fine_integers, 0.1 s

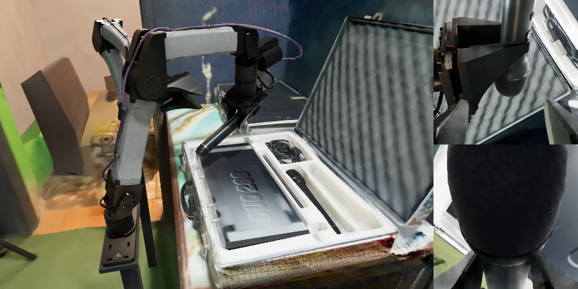R 336 -85 188, 12 41 -90, 60 -76 -26, 36. L 232 -25 237, 55 -72 -42, -3 49 -87, 58. Camera 123 -841 529, 18 86 -47, 98 -20 0
33628,-8548,18775,-26228,-8388,-3525,3559,23225,-2483,23714,-4230,22688,-13088,5757

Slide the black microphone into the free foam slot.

34859,-11031,18253,-26698,-6455,-3196,1758,20945,822,22969,-4491,23337,-12153,5782
